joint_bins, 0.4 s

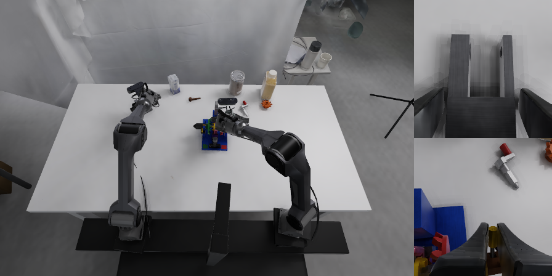R joints 56 119 -83 -49 53 77, 435 -102 103, 61 -28 -74, -20 -96 20, 8. L joints -4 139 -112 28 44 -56, 581 336 20, 45 32 -83, 57 -82 0, 67. Camera -173 38 927, 52 -2 -85, -1 -100 2

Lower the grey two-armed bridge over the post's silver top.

130 127 135 125 126 135 11 128 128 128 128 128 128 162
